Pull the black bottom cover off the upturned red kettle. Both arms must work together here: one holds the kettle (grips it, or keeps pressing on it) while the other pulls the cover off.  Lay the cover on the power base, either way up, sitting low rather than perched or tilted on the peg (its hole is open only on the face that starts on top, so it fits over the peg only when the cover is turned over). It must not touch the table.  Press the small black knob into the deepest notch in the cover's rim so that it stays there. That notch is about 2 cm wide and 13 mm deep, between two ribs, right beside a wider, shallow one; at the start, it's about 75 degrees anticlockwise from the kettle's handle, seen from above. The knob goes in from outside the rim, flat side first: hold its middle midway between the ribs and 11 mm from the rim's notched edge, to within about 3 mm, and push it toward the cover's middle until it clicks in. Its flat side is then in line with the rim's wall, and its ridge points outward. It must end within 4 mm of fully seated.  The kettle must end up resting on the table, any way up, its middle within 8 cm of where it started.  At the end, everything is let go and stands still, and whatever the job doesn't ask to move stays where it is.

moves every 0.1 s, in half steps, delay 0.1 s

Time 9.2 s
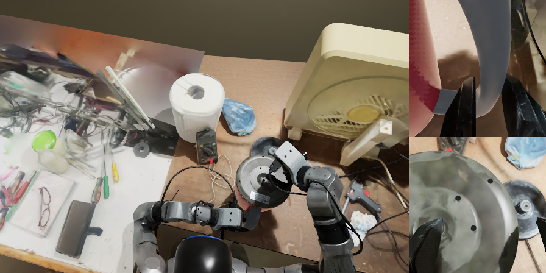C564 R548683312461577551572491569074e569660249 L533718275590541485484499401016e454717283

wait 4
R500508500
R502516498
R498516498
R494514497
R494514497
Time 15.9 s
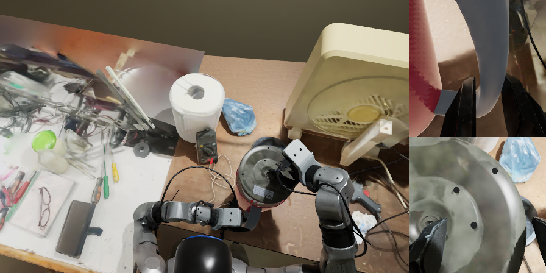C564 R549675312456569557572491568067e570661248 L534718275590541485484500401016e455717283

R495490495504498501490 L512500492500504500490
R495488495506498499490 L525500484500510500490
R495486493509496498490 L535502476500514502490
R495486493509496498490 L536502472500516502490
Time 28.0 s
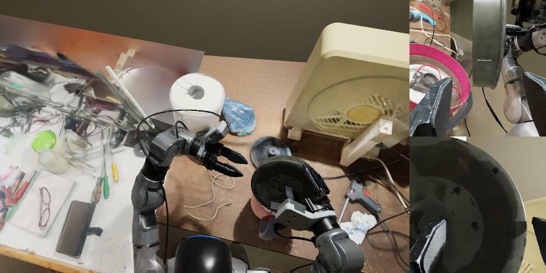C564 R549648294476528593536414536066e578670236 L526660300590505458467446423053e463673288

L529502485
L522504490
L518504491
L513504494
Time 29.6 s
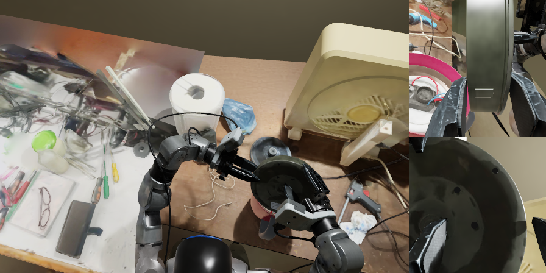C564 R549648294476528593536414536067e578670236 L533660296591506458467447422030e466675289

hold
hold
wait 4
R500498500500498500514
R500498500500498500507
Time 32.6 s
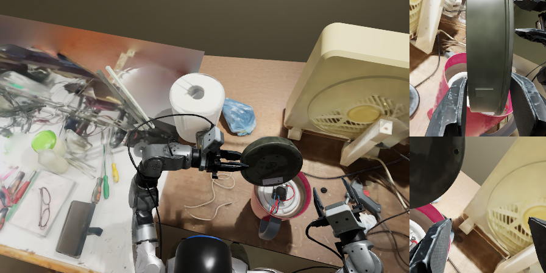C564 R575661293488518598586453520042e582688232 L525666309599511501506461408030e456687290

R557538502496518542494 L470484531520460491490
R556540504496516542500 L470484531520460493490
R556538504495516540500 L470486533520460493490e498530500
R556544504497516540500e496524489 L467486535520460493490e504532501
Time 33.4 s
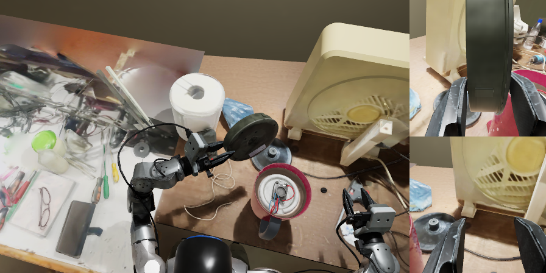C564 R597678293501521598600500499037e581699230 L516666320588505547547480414030e452696289

R523552508485506503500 L484488519533482508490e504506501
R525560509482506499500 L490490512551492523490e494494499
R527570509478504498500e494504477 L492492511563494534490
R523570510478504496500e495502481 L492492511568494539490
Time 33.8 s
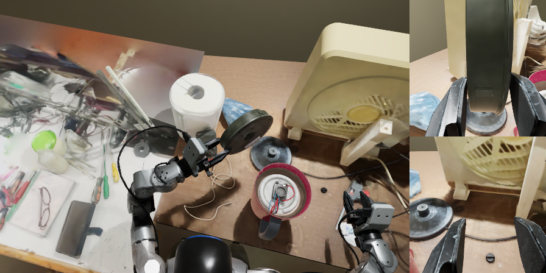C564 R602690294505532594600503493037e581701228 L514666321585502553552507415030e450697288

R518570511478504496500 L497492508572496542490
R510560514482502497500 L499488506568496539490
R507566516478490496500 L499488504576498542490
R507570516475480493500 L502488502585500548490
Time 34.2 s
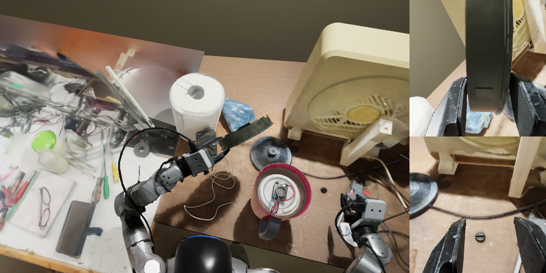C564 R606703296508545589600503490037e580701226 L514667321585503553544551426030e444693286

R502550513479480494500 L497486504568498537490
R497546516479476492500 L502486502572500540490
R492552519475472493500 L500486502583500546490
R493536515481476494500 L497484504567500535490
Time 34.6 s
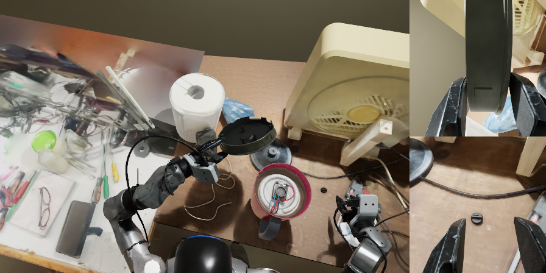C564 R607715298498559581600500503037e581698228 L514667321585503553524587457030e439690283

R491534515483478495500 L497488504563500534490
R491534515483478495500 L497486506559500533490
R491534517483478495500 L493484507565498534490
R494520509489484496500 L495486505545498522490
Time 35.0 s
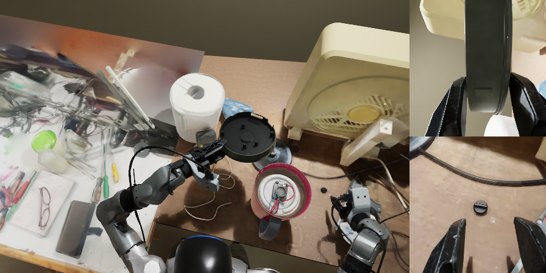C564 R607723300490568573599500514037e582696232 L515667320585503552503599489030e437687281

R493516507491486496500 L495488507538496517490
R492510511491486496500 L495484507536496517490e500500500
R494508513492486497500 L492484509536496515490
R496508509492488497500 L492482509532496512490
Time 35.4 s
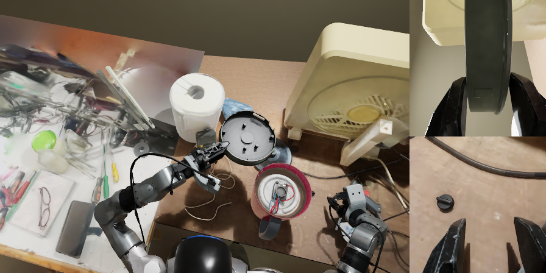C564 R606727301486573567598501520037e582695236 L515668320585504552490599508030e436686281

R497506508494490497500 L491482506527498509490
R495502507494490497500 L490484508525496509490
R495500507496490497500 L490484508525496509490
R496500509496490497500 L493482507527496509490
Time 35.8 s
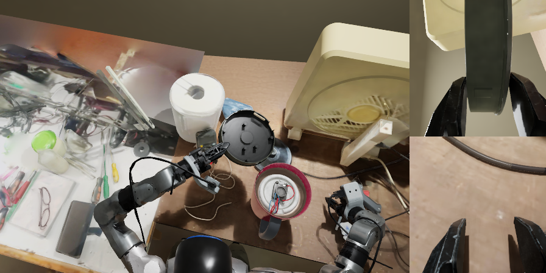C564 R606731301483576562597502524037e582695240 L515668320586504552483596521030e436686281

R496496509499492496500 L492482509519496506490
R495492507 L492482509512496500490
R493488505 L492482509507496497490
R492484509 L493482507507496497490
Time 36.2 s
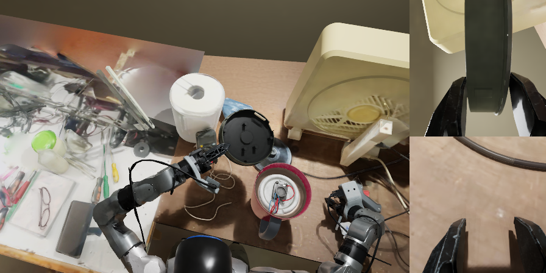C564 R606732301483578560597501526037e582695241 L515668320585504552480594527030e436686280

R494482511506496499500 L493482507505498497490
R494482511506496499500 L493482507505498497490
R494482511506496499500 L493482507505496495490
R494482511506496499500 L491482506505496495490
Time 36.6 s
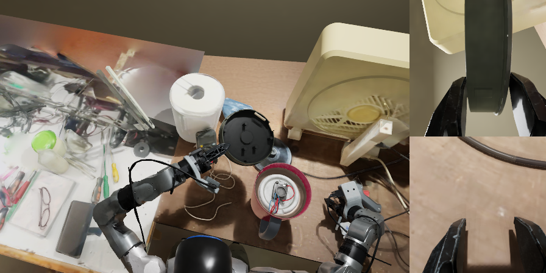C564 R606732301483578560597501526037e582695241 L515668320585504552479594527030e436686280

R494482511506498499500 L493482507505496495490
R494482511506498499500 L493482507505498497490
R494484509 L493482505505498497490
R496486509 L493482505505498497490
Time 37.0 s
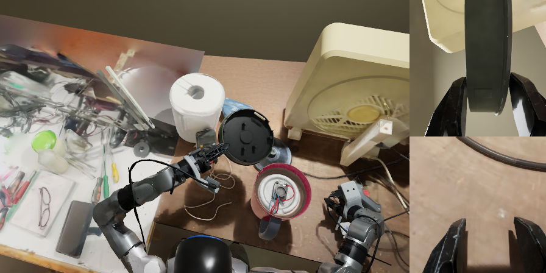C564 R606732301483578560596501526037e582695241 L515668320585504552479594527030e436686280

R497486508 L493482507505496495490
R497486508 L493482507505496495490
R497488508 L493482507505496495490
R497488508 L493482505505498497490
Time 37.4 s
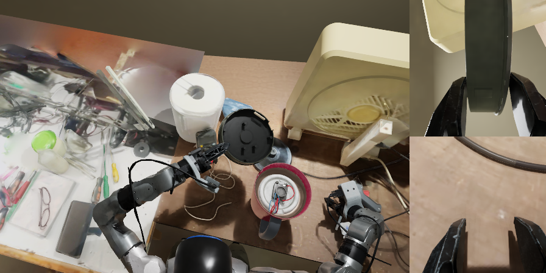C564 R606732301483578560596501526037e582695241 L515667320585504552479594527030e436686280

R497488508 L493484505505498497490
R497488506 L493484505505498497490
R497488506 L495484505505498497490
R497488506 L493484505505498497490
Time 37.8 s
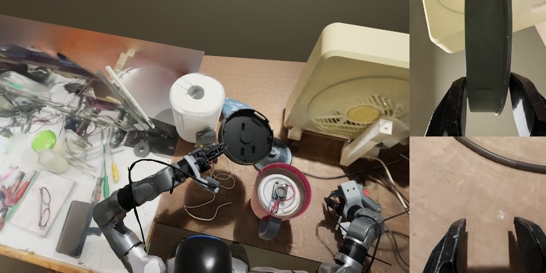C564 R606732301483578560596501526037e582695241 L515667320585504552479594527030e436686280

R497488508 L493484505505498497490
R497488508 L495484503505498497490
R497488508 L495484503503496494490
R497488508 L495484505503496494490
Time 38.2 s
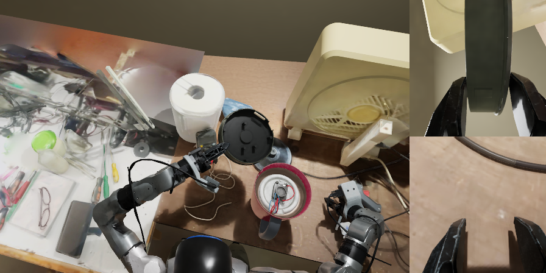C564 R606732301483578560596501526037e582695241 L515667321585503552479594527030e436686280

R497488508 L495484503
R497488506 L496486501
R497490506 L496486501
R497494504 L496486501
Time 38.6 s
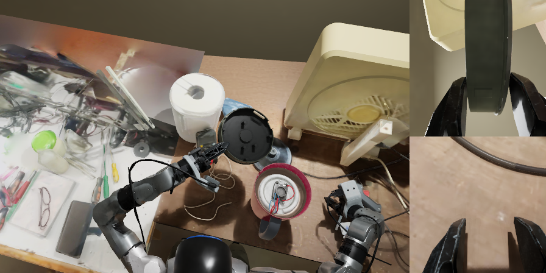C564 R606731302483577561596500527037e582695241 L515667321585503553480594527030e436686280

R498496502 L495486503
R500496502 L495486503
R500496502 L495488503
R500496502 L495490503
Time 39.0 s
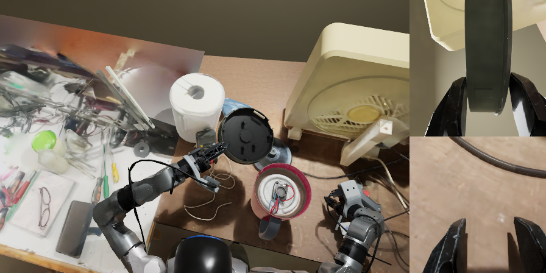C564 R606731302483577561596500527037e582695241 L515667320585502553480594528030e436686280

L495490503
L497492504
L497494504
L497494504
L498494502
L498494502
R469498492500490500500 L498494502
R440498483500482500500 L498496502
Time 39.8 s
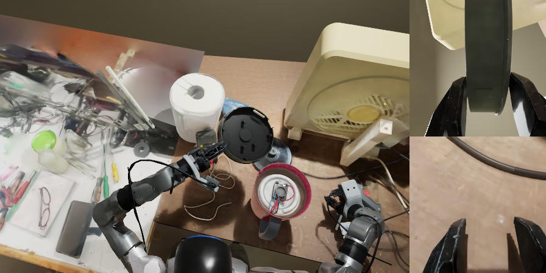C564 R605731301482578560596501528037e582694239 L515666321585502553481594528030e436685280

R423492486502478500500 L498494502
R441480501508484501500 L498496502
R451482501508486501500 L498496502
R458490494506490501500 L498496502
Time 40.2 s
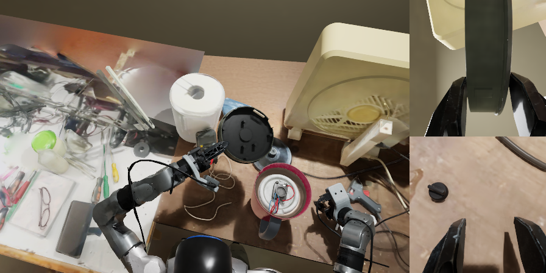C564 R594730298476578558592501538037e582694233 L515666321585501553481594528030e436685280

R461494493504490501500
R466492498504492501500
R474494497504494501500
R480498496504496503500
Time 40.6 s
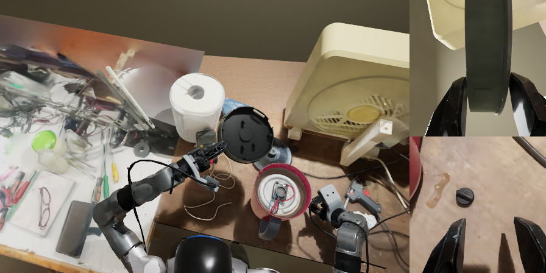C564 R588730297472578557590500544037e582695231 L514666321585501553481594528030e436685280

R485498495504496503500
R486498497
R487498496502496500500
R487498496
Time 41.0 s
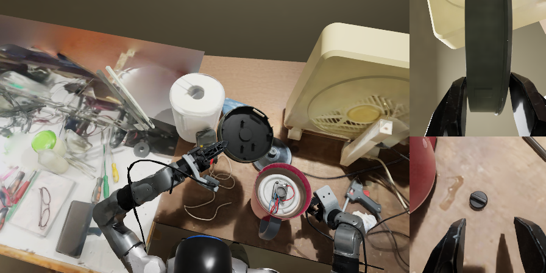C564 R585730296470577556588500547037e582695230 L514665321585501553481594528030e436685280

R492498497
R496498499
hold
hold
